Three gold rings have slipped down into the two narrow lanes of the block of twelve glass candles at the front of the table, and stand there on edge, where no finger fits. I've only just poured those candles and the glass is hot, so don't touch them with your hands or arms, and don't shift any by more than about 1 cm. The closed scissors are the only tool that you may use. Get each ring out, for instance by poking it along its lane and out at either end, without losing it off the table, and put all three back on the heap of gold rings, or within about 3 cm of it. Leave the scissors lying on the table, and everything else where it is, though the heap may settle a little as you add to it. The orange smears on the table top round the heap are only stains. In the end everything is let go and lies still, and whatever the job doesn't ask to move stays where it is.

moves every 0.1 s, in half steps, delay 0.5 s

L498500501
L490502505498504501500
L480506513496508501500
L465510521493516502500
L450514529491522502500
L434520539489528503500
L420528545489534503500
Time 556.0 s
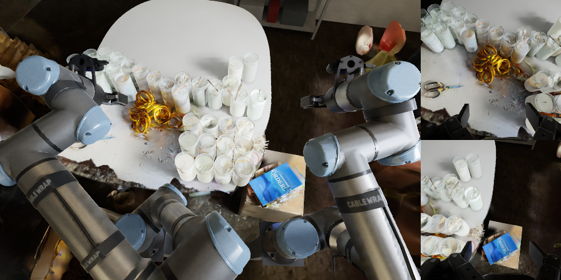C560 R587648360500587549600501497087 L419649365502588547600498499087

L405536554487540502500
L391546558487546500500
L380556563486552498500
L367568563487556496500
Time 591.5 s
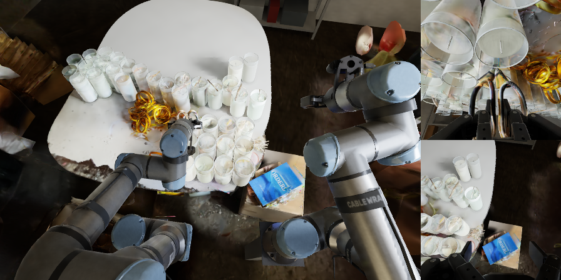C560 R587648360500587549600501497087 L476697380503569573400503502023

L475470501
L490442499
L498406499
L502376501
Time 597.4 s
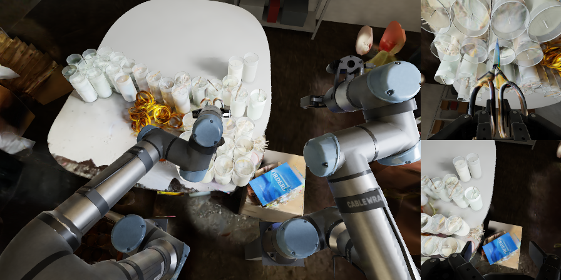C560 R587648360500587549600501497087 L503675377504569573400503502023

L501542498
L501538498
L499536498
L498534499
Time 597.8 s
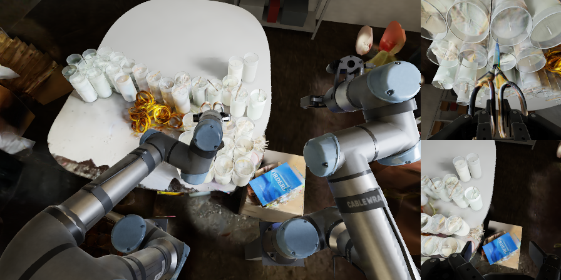C560 R587648360500587549600501497087 L503681377504569573400503502023

L498532499
L500528500
L500526500
L500524500
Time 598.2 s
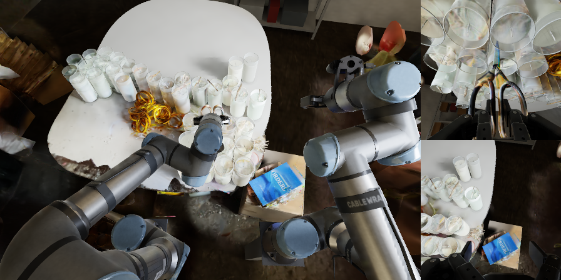C560 R587648360500587549600501497087 L503686377504569573400503502023

L500522500
L498520499
L498518499
L498516499
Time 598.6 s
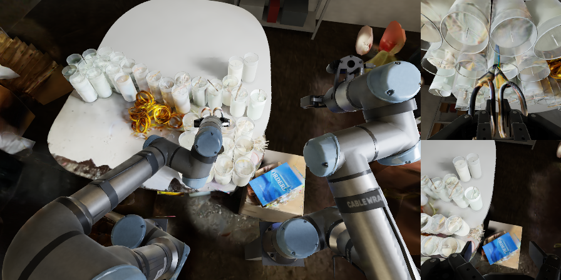C560 R587648360500587549600501497087 L503689377504569573400503502023

L498516499
L500514500
L500514500
L500514500
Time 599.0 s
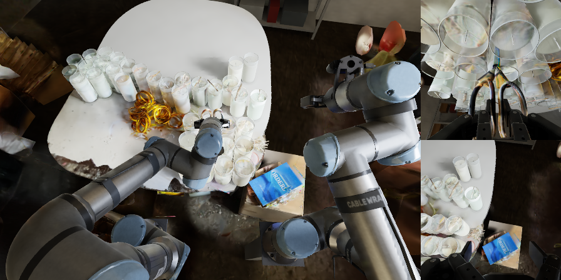C560 R587648360500587549600501497087 L503691377504569573400503502023

L500512500
L498512499
L498512499
L499512498
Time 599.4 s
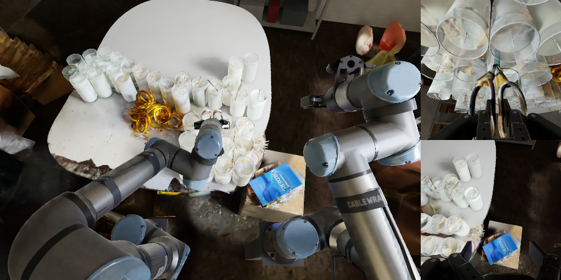C560 R587648360500587549600501497087 L503693377504569573400503502023

L500512500
L500512500
L500512500
L500510500
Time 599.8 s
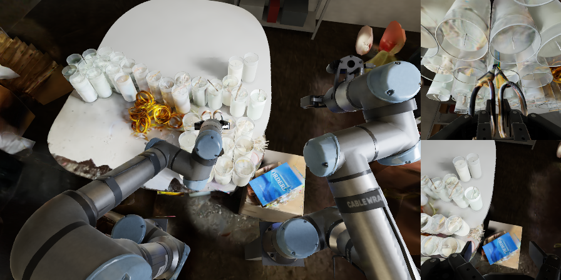C560 R587648360500587549600501497087 L503694377504569573400503502023

L501508498
L499508498
L499506498
L498504499
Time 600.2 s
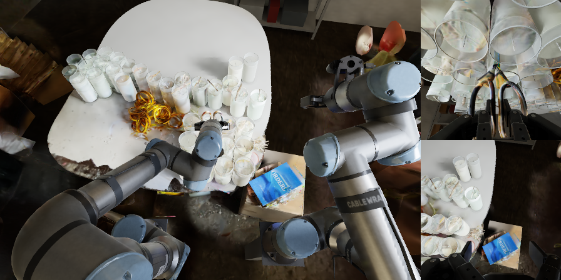C560 R587648360500587549600501497087 L503695377504569573400503502023

hold
hold
hold
hold
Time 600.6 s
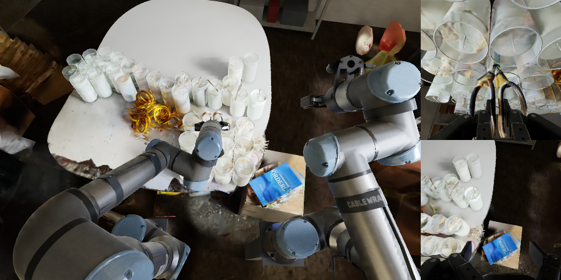C560 R587648360500587549600501497087 L503696377504569573400503502023

L490504497
L481508492
L471508493
L463504498
L456500500
L453498503
L453498505
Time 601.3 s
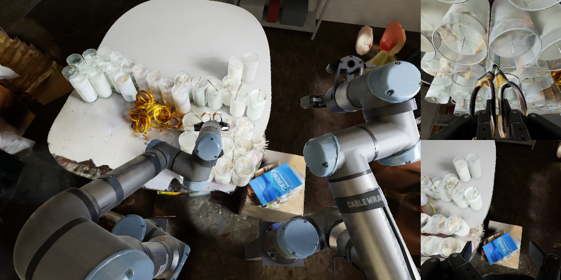C560 R587648360500587549600501497087 L502697377503569572400503502023

L451498504
L451498504
L455498504
L455496504
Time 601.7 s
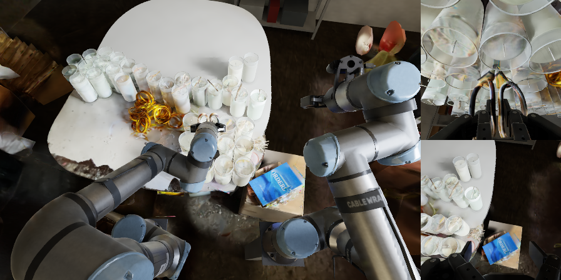C560 R587648360500587549600501497087 L498698376503569572400503502023

L455496504
L455496505
L453498505
L453498505
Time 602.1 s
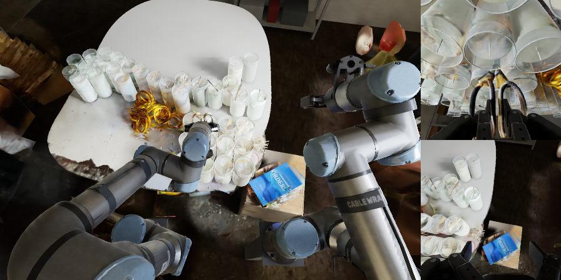C560 R587648360500587549600501497087 L492698377503569572400503502023

L451498504
L451498504
L455498504
L455498504
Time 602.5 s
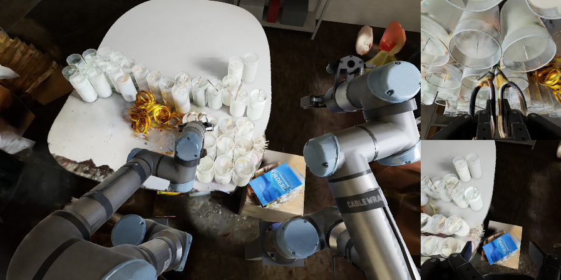C560 R587648360500587549600501497087 L487697377503569572400503502023

L455498504
L453498505
L453498505
L451498504
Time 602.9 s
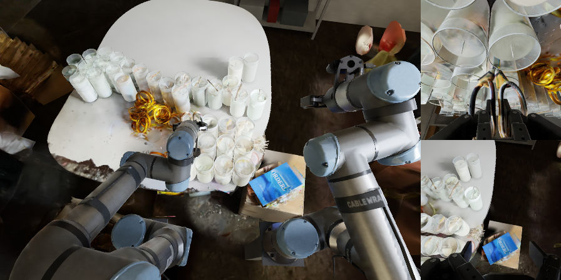C560 R587648360500587549600501497087 L481697378503569572400503502023

L451498504
L451498504
L455498504
L470468504
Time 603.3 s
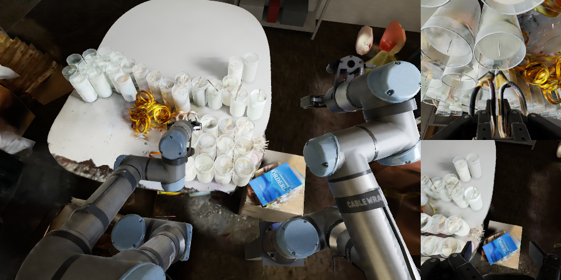C560 R587648360500587549600501497087 L475697379503569572400503502023

L485438502
L496402501
L499372502
L502356501
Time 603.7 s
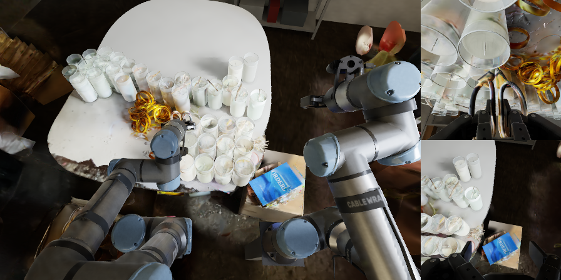C560 R587648360500587549600501497087 L469697379503569572400503502023

L501346498
L501340498
L501338496
L501374498
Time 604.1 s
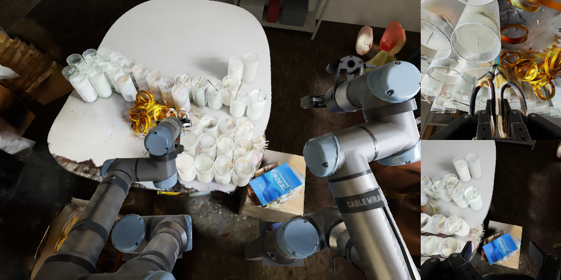C560 R587648360500587549600501497087 L467692380503569572400503502023

L501412496
L501448498
L501472498
L501484498
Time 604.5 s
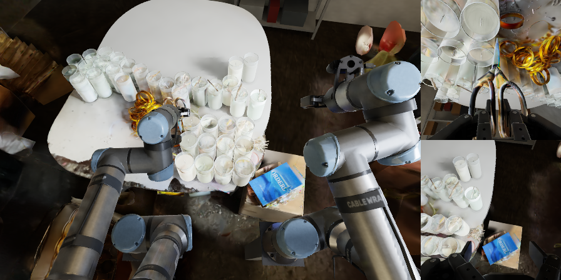C560 R587648360500587549600501497087 L467675380503569572400503502023

L501490498
L500494500
hold
hold
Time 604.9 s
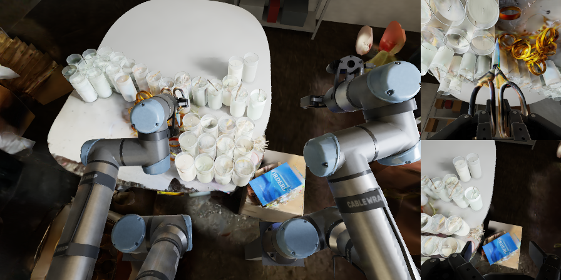C560 R587648360500587549600501497087 L467663380503569572400503502023

hold
hold
L494506507498498499490
L476516526491492495490
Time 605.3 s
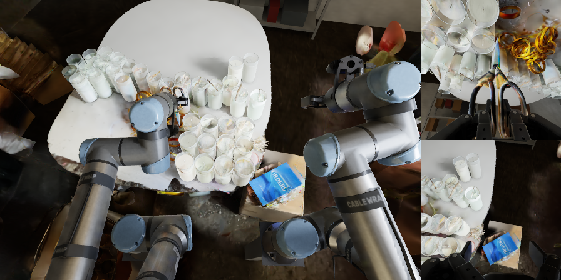C560 R587648360500587549600501497087 L467661379503569572400503502023

L445534553478482489490
L406556585464468481490
L361582613450454471490
L312606630438440461490
L340590605449450468490
L303610605443440460490
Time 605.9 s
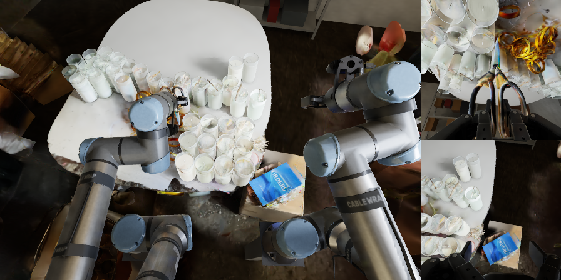C560 R587648360500587549600501497087 L466661380503569572400504501023

L263630597439430453490
L303608574451442461490
L260632565444430450490
L319602541459448461490
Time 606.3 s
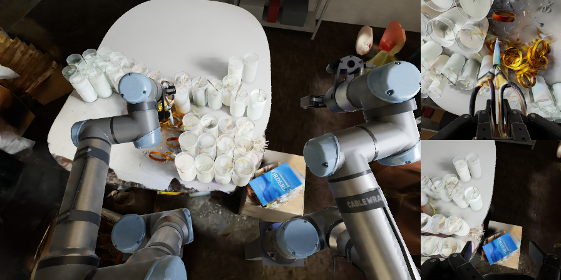C560 R587648360500587549600501497087 L452670393500581558402512483023

L275628530450434450490
L327600516463450462490
L279628502454434449490
L242652479449422439490
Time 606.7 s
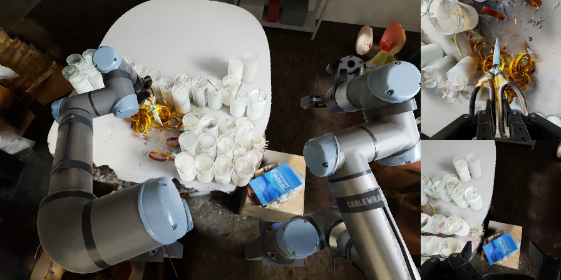C560 R587648360500587549600501497087 L427683405502592538413521455023

L284628476458434450490
L260646453455424441490
L325610457467444457490
L306626437463436448490
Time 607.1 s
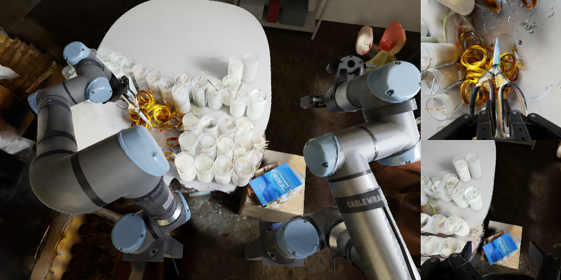C560 R587648360500587549600501497087 L403696409512597522431524431023

L299636418462430443490
L339610430470444454490
L337616417471440450490
L352608413472444452490
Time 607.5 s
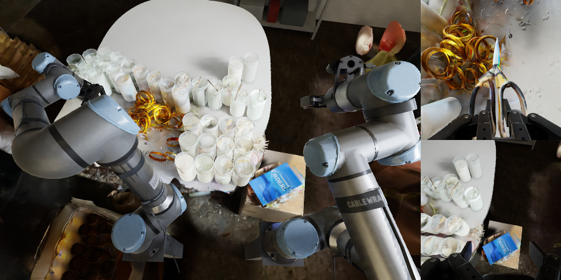C560 R587648360500587549600501497087 L375713407529595510460521411023

L366600415476448455490
L396582428481458465490
L430556448486472475490
L460534467492482485490
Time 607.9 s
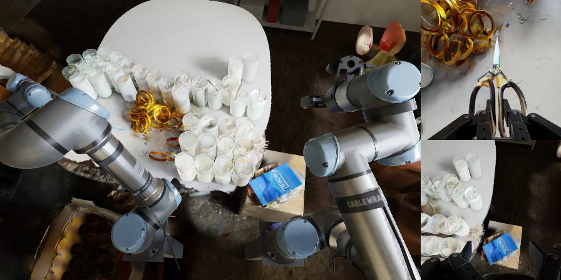C560 R587648360500587549600501497087 L353727399546588506488513402023

L480520484496490491490
L490510491497496495490
L497506495
L499504498
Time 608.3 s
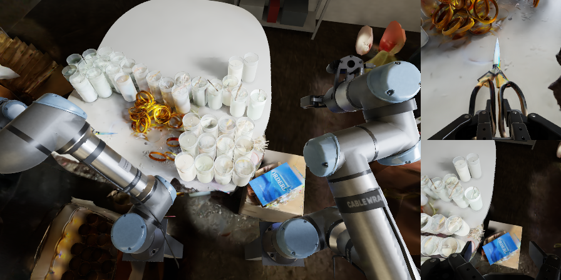C560 R587648360500587549600501497087 L337739390560580509511503401023

hold
hold
hold
hold
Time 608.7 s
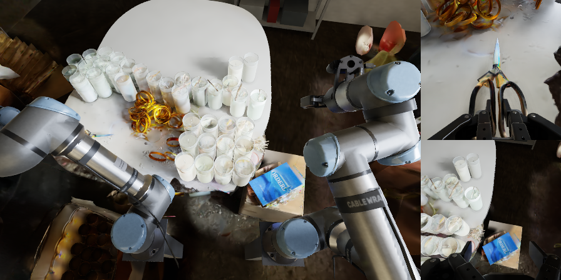C560 R587648360500587549600501497087 L333741387563577510516500401023

hold
hold
L500504500
L500510500
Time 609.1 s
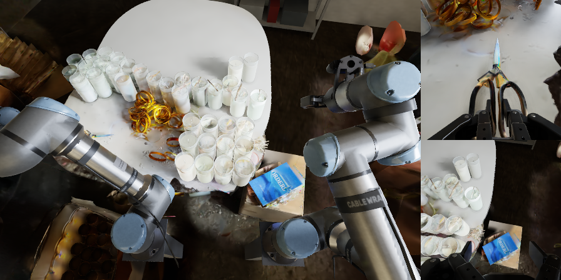C560 R587648360500587549600501497087 L333742387563577510516499401023

L500514500
L502518501
L502518501
L502518501
L502516501
L502516501
L502514501
L502512501
L502512501
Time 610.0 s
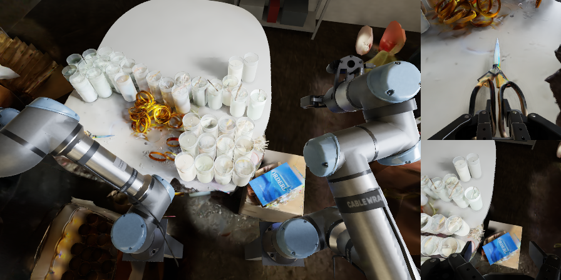C560 R587648360500587549600501497087 L333744387563577510516500401023

L502510501
L502510499
L502510499
L502510499
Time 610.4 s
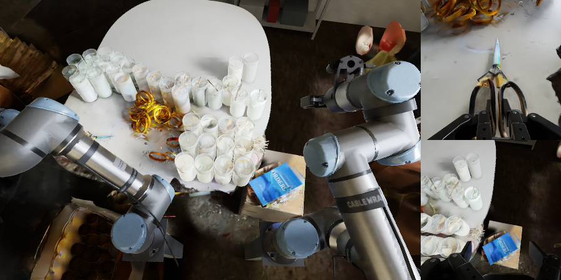C560 R587648360500587549600501497087 L333745387563577510516500401023

L502510501
L502510501
L500510500
L502510501
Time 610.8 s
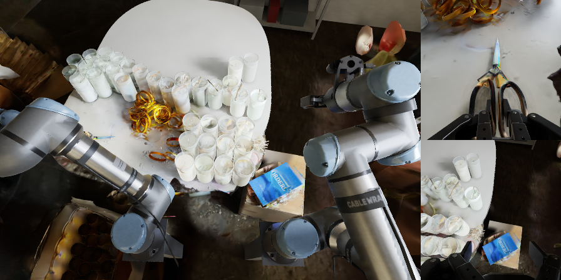C560 R587648360500587549600501497087 L333746387563577510516500401023

L502510501
L502508501
L502506501
L502504501
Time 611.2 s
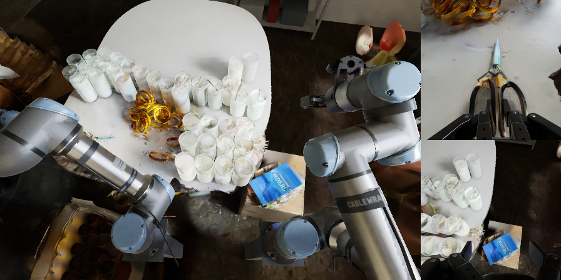C560 R587648360500587549600501497087 L333747387563577510516500401023

hold
hold
L502502499500500500514
L502502501500500500514
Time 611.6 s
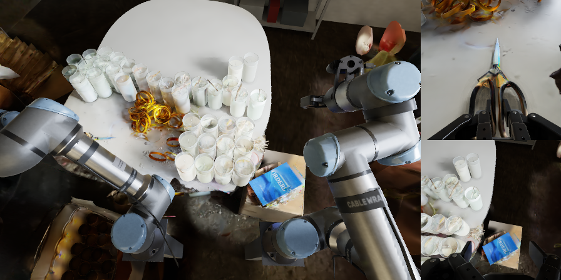C560 R587648360500587549600501497087 L333748387563577510516500401023

L502502501500500500514
L502500501500500500514
L500500500500500500510
hold
hold
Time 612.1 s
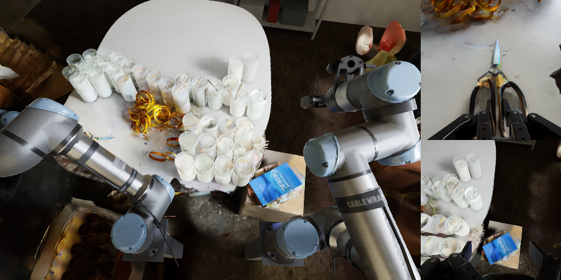C560 R587648360500587549600501497087 L333749387563577510516500401023

hold
hold
hold
hold
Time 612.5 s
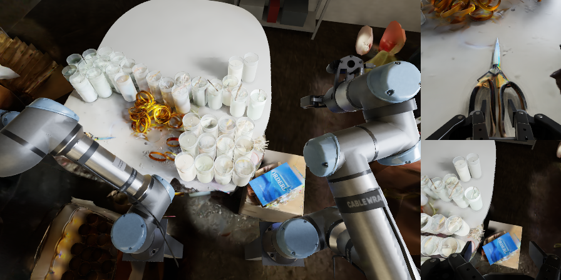C560 R587648360500587549600501497087 L333749387563577510516500401037

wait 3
L500470500
L500444500
L500398500
L500358500
L500378500
L500410500
L501446498
L500472500
L500486500
L500492500
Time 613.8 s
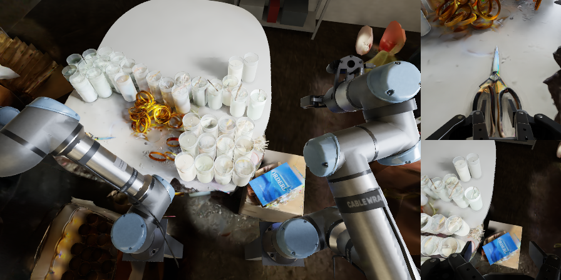C560 R587648360500587549600501497087 L333739387563577510516499401037

L500494500
hold
hold
hold
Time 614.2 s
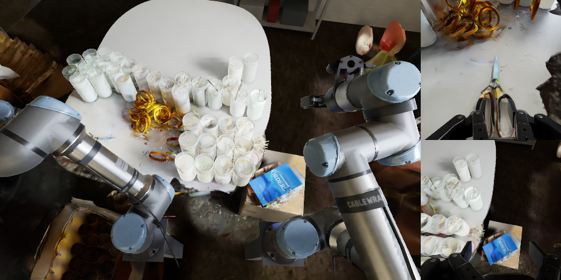C560 R587648360500587549600501497087 L333731387563577510516499401037

hold
hold
L510500501
L540492507499504504500
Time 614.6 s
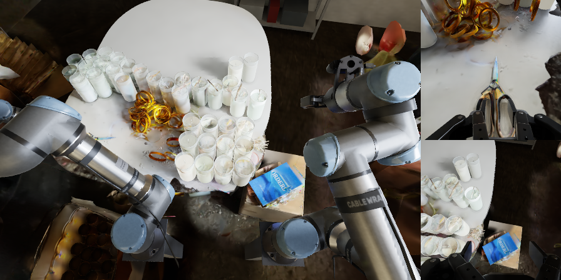C560 R587648360500587549600501497087 L333730387563577510516500401037

L583478514497508510500
L638464520493514517500
L691454516491518524500
L740448506491522531500
L700460500493518525500
L726462483493520529500
L747470462494520534500
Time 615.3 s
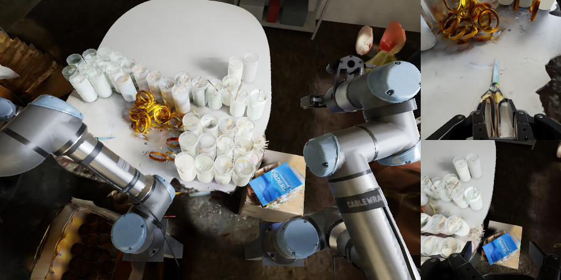C560 R587648360500587549600501497087 L337729388562578509515500401037

L700478465496516528500
L725486443497518530500
L736496421501518534500
L689500430500516527500
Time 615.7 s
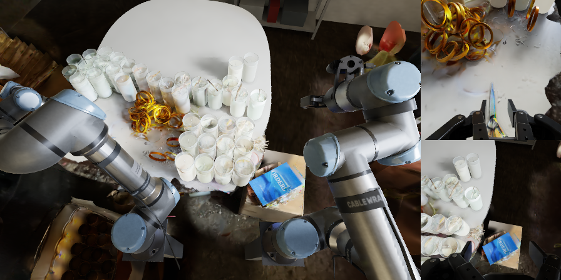C560 R587648360500587549600501497087 L361723389553585501507497400037

L699510410504516530500
L695520397506516529500
L692530383508516529500
L679536379509514528500
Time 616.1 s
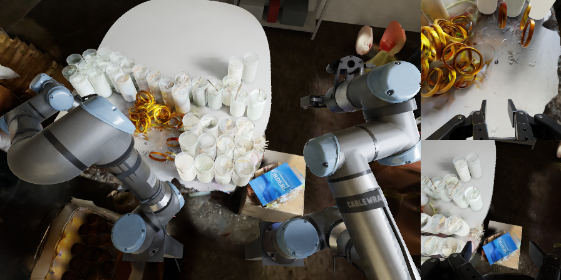C560 R587648360500587549600501497087 L387719385542591496500496400037

L649538389509512526500
L609534413507508519500
L569524441505506512500
L539516466502502507500
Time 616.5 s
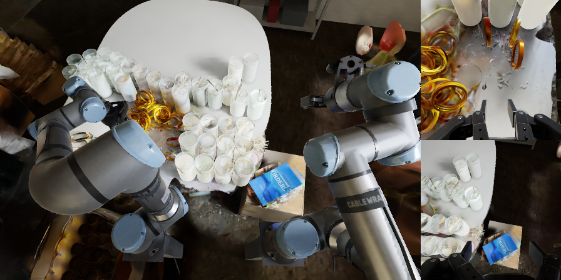C560 R587648360500587549600501497087 L412720375530595495493497400037

L520510481
L509506490
L506504495
L503502497
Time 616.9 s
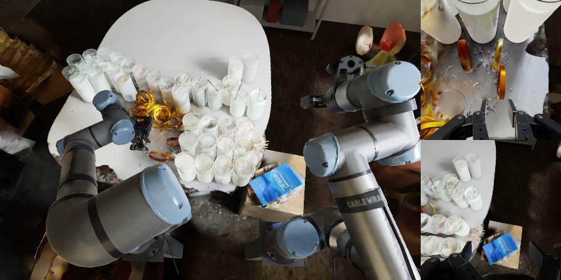C560 R587648360500587549600501497087 L430724362520598497488499401037

hold
hold
hold
hold
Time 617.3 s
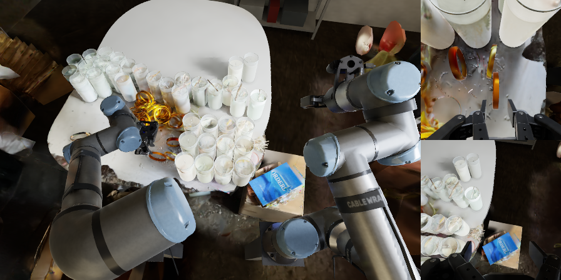C560 R587648360500587549600501497087 L434725359517598498488500401037

hold
L502508501
L502514501
L503522503500502500500
L503522503
L504522501
L504522501
L504522501
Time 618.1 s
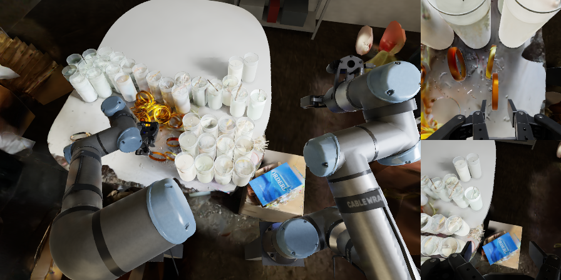C560 R587648360500587549600501497087 L434725359517598498488500401037

L504520501
L504520501
L504518499
L502516499
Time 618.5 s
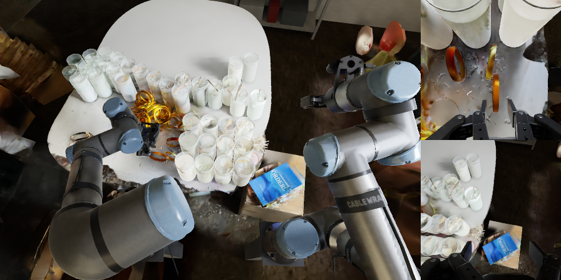C560 R587648360500587549600501497087 L435728359517598497487500401037

L502514499
L502512501
L502512501
L502512501
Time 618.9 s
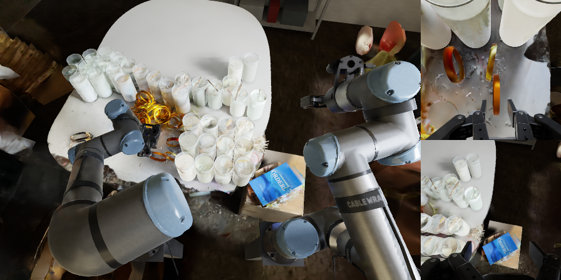C560 R587648360500587549600501497087 L435730359517598497487500401037

L502510501
L502510501
L502510501
L502510501
